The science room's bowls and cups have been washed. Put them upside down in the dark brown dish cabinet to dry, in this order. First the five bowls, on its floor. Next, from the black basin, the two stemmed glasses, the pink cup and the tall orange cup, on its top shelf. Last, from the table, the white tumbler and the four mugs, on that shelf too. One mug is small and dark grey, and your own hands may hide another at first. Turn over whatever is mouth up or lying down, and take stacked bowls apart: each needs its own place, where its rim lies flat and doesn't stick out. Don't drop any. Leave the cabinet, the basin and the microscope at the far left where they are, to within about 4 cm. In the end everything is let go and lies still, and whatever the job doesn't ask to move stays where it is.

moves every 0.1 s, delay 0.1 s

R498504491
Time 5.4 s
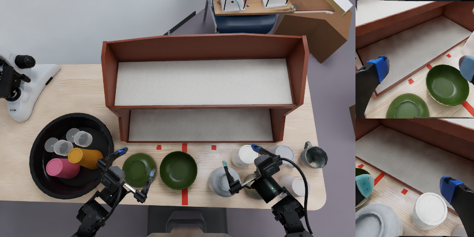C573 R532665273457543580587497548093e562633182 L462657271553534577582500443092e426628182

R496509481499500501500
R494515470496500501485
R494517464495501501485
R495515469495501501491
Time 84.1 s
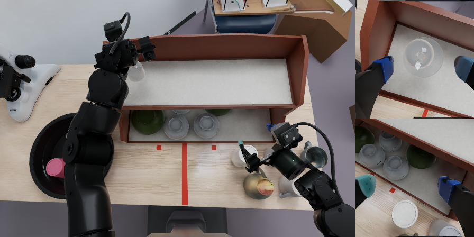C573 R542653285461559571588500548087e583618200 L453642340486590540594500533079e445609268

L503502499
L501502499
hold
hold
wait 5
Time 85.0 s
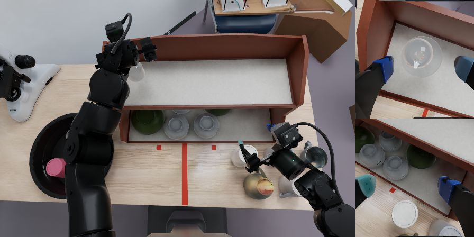C573 R542653285461559571588500548087e583618200 L453643340486591540595500533079e445609268

L500495499
L500490498
L501480497
L499472497
L491474495503502497500
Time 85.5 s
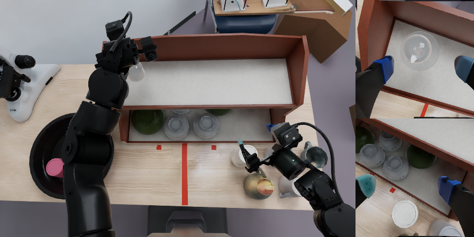C573 R542653285461559571588500548087e583618200 L454638338487591539595500532079e442608267

L484480491505504494500
L473489485504504494500
L471497481503505494500
L476499485502504496500
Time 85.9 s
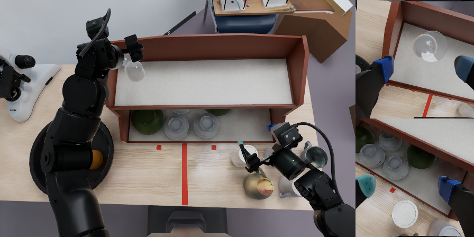C573 R542653285461559571588500548087e583618200 L446633333496590544596492526079e432609263

L475503485501502497500
L476506483501503497500
L474507484
L474509484500500499500e478500479
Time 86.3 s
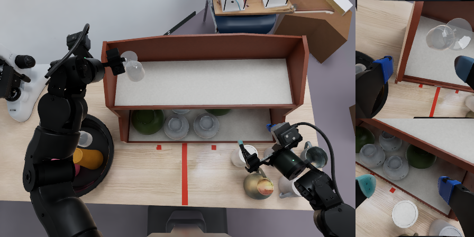C573 R542653285461559571588500548087e583618200 L435636327499590544596489524079e422612255

L476511483499502499500e479499478
L474512484
L476514484498500501500
L477515483
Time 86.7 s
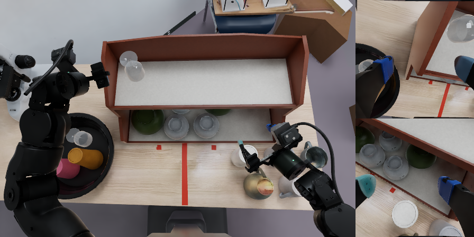C573 R542653285461559571588500548087e583618200 L427641320501591542597489522079e415613247

L476513485499500500500
L477514485498500500500
L477516485498500501500
L478516485
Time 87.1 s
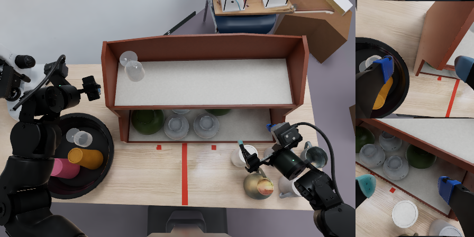C573 R542653285461559571588500548087e583618200 L417648314501592539597490522079e411613241

L479516486498500501500
L479519485497500501500
L479518486497499501500e498507488
L479518485497499501500e499509488
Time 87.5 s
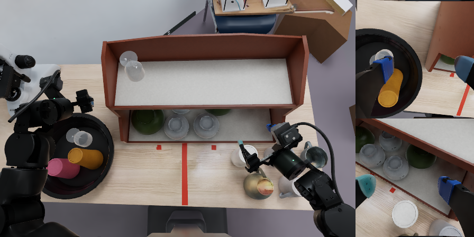C573 R542653285461559571588500548087e583618200 L409655308499594535597493521079e409614235

L478521485498499501500
L481520486497499501500
L479519485497498502500
L479521486498499501500
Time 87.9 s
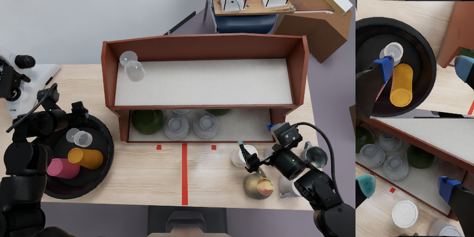C573 R542653285461559571588500548087e583618200 L403664302498595531598495522079e408617231

L481521485497499501500
L483519487498498501500e502509494
L486517490498499501500e503511495
L489516491
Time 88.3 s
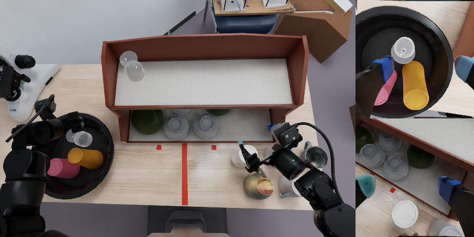C573 R542653285461559571588500548087e583618200 L396672297495596528597498523079e408618229

L491513493499499501500
L492509495
L495508497
L496507498
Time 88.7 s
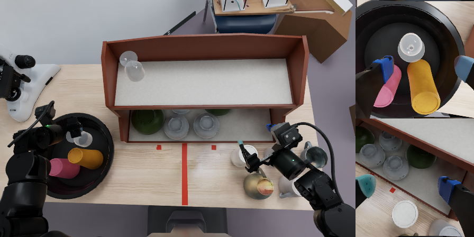C573 R542653285461559571588500548087e583618200 L393676295494596527597499523079e408620228

L496507498499500500500
L496506498
L497506498
L497505499500500501500
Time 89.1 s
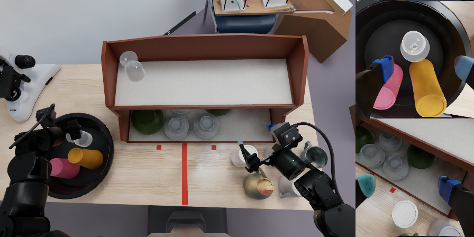C573 R542653285461559571588500548087e583618200 L392679294495596526597499523079e409621228

L498505499
L499503499
hold
hold
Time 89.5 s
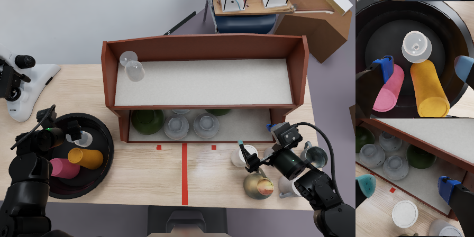C573 R542653285461559571588500548087e583618200 L391680293494597525597500523079e409621229

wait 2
L497509502
L496519504
L499524504
L499521505
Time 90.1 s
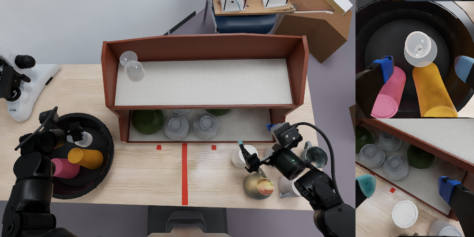C573 R542653285461559571588500548087e583618200 L390687294494597525597500523079e411624231

L499511504
L500508503
L499508504
L501507503500500500460
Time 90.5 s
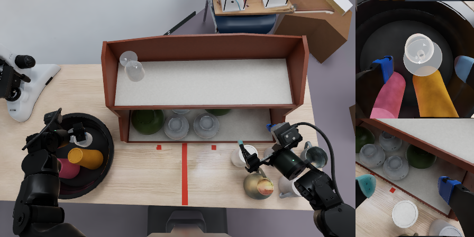C573 R542653285461559571588500548087e583618200 L389692294494597525597500523079e413626233

L501502503500499500460
L500498503501500500460
L500498502501500500460
L500498502501500500460
